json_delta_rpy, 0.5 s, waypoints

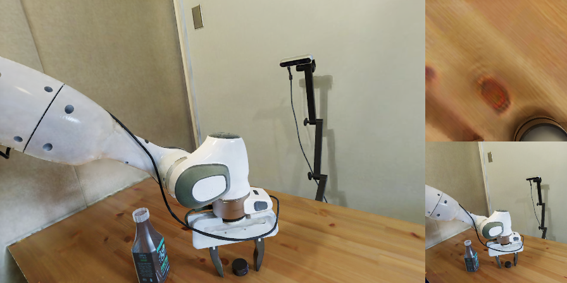R 553 -213 13, 0 0 -100, 66 -75 0, 79. Camera 166 -479 472, 76 59 -27, 58 -81 -12

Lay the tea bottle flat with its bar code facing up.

{"arm": {"position": {"x": 4.5, "y": 8.2, "z": 51.4}, "rotation": {"roll": -1.4, "pitch": 1.5, "yaw": -0.9}, "grip": 1.00}}
